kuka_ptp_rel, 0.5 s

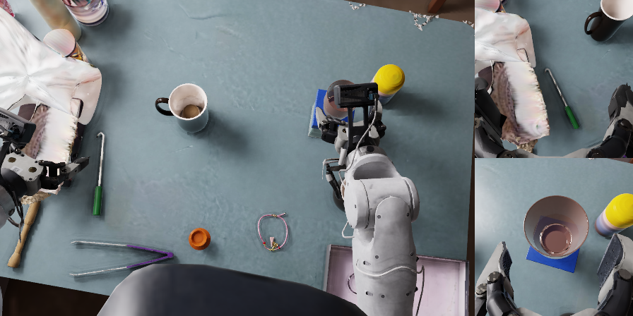R joints -77 -80 79 -107 -80 0 52, 529 -159 170, 82 21 -53, 25 -97 0, 101. L joints 109 -79 -123 -133 51 -29 -61, 354 353 221, 78 -21 -59, -26 -97 1, 120. Camera 189 -6 1039, 23 4 -97, 17 -99 0

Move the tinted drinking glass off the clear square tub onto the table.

R: PTP_REL {A1 1.78, A2 -0.63, A3 -0.51, A4 3.75, A5 -0.33, A6 -0.18, A7 -1.86}
R: GRIP(100.2)
